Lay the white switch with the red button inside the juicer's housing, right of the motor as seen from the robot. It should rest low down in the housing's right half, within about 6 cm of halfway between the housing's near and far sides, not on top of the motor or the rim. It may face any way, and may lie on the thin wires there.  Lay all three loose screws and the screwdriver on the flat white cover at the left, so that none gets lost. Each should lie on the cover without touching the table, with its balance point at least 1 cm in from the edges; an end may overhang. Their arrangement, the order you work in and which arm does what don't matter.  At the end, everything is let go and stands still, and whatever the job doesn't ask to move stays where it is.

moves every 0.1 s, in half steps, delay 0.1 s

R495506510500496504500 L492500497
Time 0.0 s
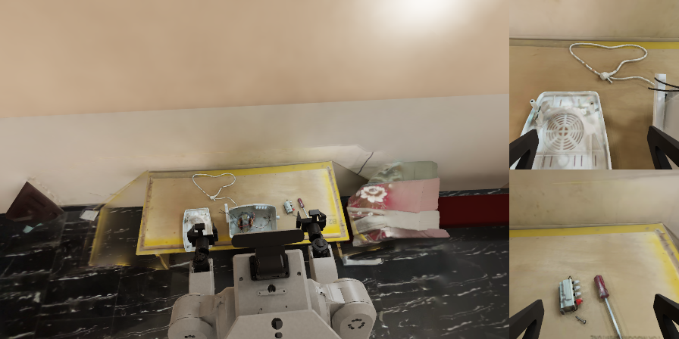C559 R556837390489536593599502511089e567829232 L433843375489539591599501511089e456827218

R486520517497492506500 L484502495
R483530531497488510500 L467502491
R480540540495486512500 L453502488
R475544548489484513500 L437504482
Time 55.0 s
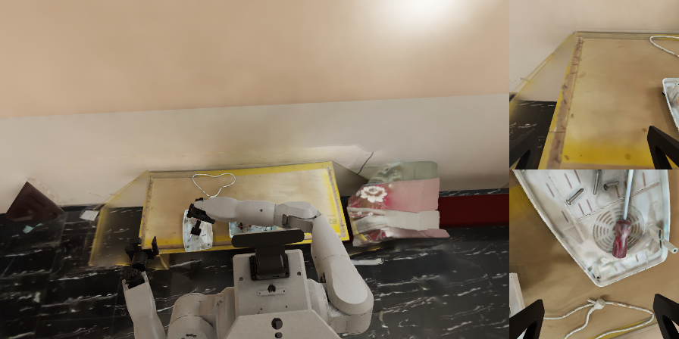C559 R430850388489597520404484523088e543793359 L366844359489540591599501511089e425821214

hold
hold
hold
hold
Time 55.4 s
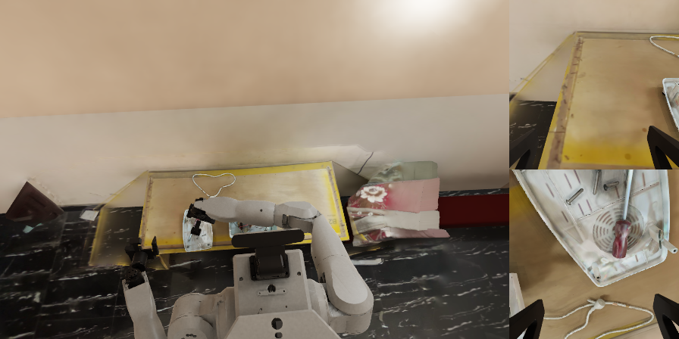C559 R430850388489597520404484523088e543793359 L366844359489540591599501511089e425821214

done
